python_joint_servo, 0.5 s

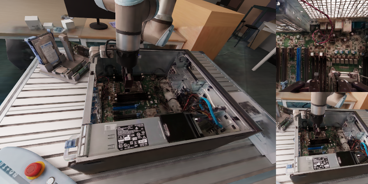R joints 52 -96 141 -141 -85 -127, 376 -101 71, 12 -1 -99, -99 -1 -12, 30. Camera 693 -158 410, -63 23 -75, 20 97 13
arm.servo_j([0.914, -1.682, 2.453, -2.453, -1.488, -2.223])
arm.gripper.move(0.030)

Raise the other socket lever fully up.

arm.servo_j([0.871, -1.653, 2.501, -2.576, -1.436, -2.275])
